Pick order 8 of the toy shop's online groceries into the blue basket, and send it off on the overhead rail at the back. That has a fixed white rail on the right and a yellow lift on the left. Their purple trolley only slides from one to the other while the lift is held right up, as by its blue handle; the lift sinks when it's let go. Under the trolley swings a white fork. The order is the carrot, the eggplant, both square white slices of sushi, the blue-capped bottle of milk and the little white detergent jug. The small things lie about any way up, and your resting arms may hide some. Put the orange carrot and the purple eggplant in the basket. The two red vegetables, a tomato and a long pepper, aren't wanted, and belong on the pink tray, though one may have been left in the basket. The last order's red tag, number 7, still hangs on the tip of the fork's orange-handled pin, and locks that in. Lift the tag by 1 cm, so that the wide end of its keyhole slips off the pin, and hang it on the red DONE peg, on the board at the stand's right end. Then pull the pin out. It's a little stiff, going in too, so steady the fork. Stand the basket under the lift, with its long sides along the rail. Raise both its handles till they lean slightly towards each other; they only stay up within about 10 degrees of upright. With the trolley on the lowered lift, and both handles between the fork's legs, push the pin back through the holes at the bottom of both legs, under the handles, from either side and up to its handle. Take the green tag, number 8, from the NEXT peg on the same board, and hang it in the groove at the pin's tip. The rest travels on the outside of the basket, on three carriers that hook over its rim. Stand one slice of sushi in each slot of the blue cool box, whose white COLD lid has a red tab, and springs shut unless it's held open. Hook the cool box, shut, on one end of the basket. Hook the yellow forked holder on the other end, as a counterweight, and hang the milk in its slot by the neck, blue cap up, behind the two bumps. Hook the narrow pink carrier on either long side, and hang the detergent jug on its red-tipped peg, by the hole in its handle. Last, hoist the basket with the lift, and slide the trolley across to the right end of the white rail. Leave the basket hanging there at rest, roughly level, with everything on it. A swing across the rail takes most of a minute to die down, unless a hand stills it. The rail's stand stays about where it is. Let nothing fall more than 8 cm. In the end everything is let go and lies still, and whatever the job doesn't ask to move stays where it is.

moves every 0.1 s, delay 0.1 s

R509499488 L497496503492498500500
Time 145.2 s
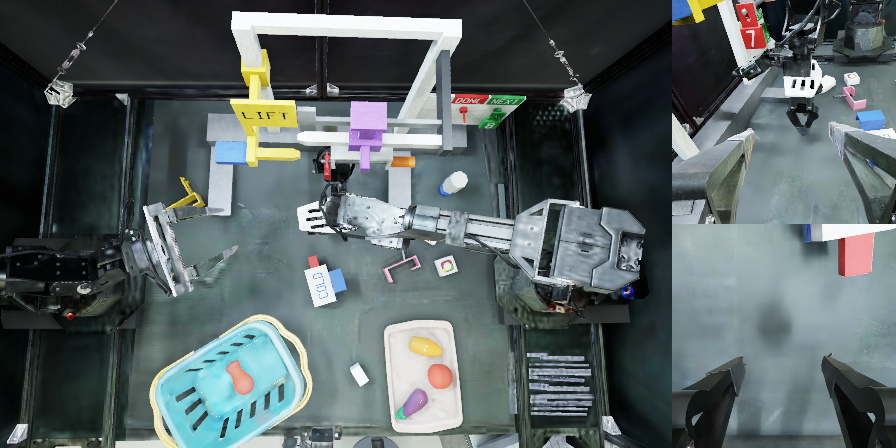C581 R507710285490599511401492486061 L462668275593514533532512406060

R517498477 L495492507483496499500
R522492467 L493485511475494498481
R523487460 L493479513471492496481
R523477461 L494477513469492495488
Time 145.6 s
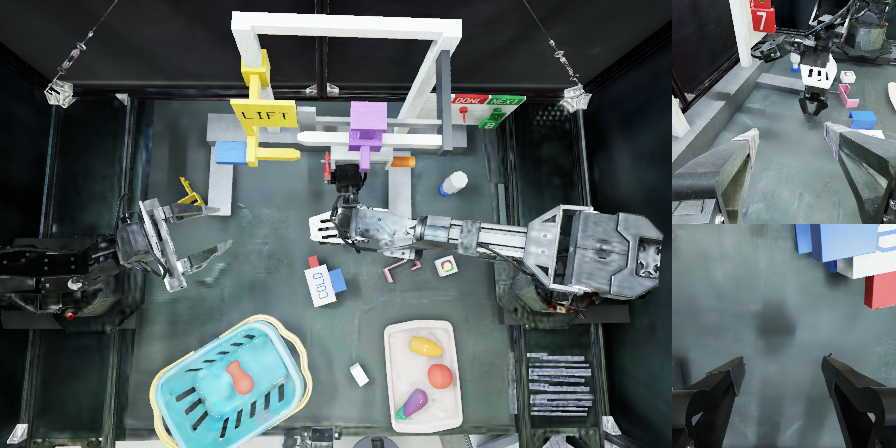C581 R515711277492599511401493487061 L459668278591524534538488408043

R522467464 L495476512468493494500
R520455470 L495475514468493492500
R518448475 L495475515469493491500
R513446485507493498500 L497474516470494490500
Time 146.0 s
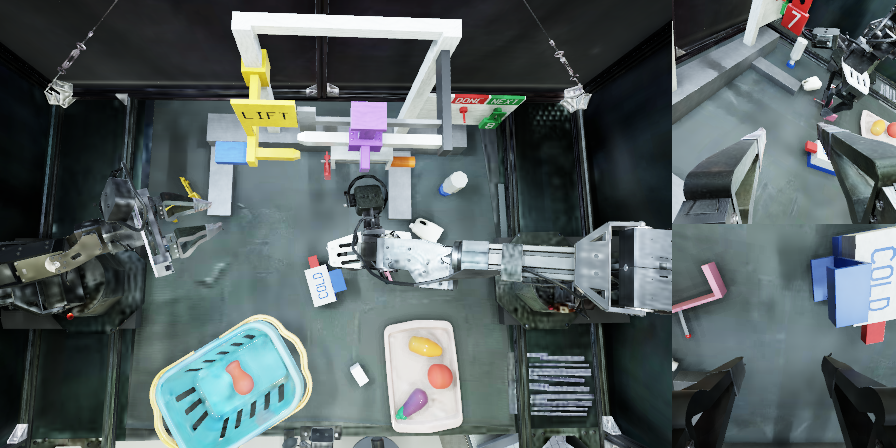C581 R523698267491599512401493486061 L456663282589531532544452424041

R509447492514487494500 L498473516470495488500
R501453500520482492500 L499473518470496486500
R498458505523480491500 L500475518471496485500
R496461509524479491483 L501474519473497482500
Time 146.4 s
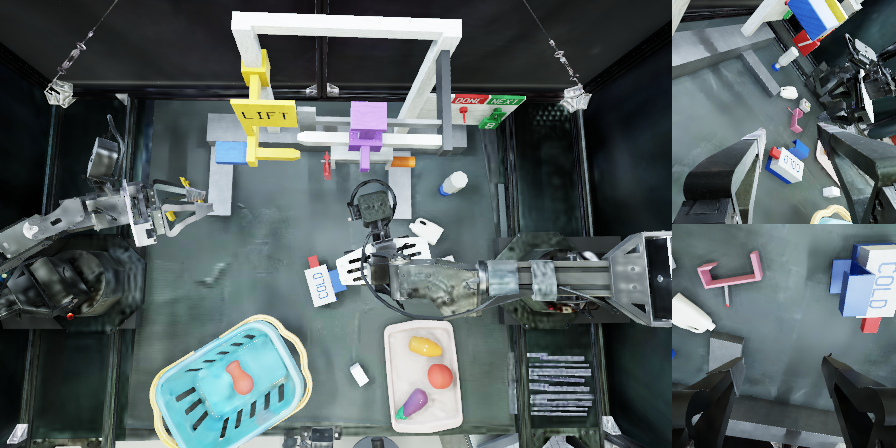C581 R526684267498595530405508469061 L454658288591530527540423451041

R496463509525479491483 L502474519473499481500
R496465509525479490490 L502474520475500479500
R495466509525479490500 L502474521475501478500
R495466510525479490500 L502474519478502478500
